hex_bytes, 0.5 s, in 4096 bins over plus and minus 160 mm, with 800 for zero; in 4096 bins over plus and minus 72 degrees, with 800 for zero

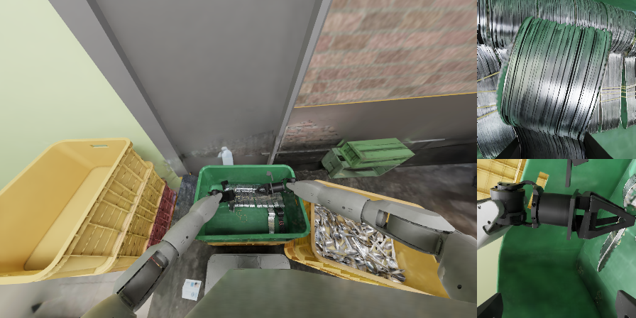R 116 761 329, -95 30 -6, 25 88 40, 76. L -43 922 360, 45 83 34, 88 -47 -1, 39. Base. Camera 1285, 0 80 60, 100 0 0

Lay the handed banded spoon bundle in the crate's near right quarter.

96B5856869AC871792229701DB250F42E8277A6FFF800800800
